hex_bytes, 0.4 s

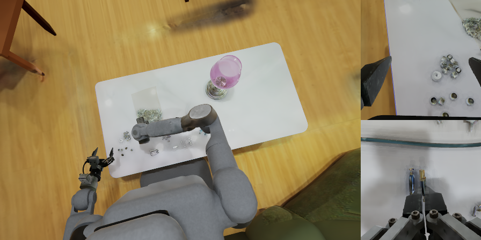R -205 1209 84, -1 100 1, 94 0 33, 6. L -443 1050 -3, 2 59 81, 100 -2 0, 88. Camera 1232, 0 99 15, 100 0 0

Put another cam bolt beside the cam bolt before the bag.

8017F58057FD80A8EDFFF800800800800800800000
